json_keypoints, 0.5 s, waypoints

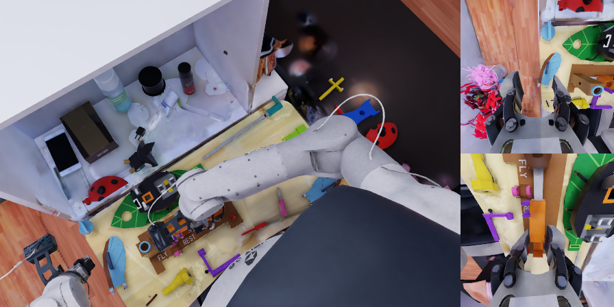R 307 60 77, 0 25 -97, 100 -5 -1, 28. L 365 351 142, 42 0 -91, 0 -100 0, 59. Camera 131 39 1150, 25 -17 -95, -57 -82 0
{"right": {"points": [307.2, 29.6, 193.0, 283.2, 61.0, 77.1, 331.4, 58.6, 76.6]}, "left": {"points": [314.5, 351.5, 250.6, 365.3, 311.8, 141.9, 365.1, 391.1, 141.8]}}

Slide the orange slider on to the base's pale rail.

{"right": {"points": [308.0, 45.5, 193.0, 298.1, 76.0, 76.9, 318.1, 74.9, 76.7]}, "left": {"points": [314.5, 351.6, 250.4, 365.2, 311.3, 141.7, 365.1, 391.7, 141.6]}}
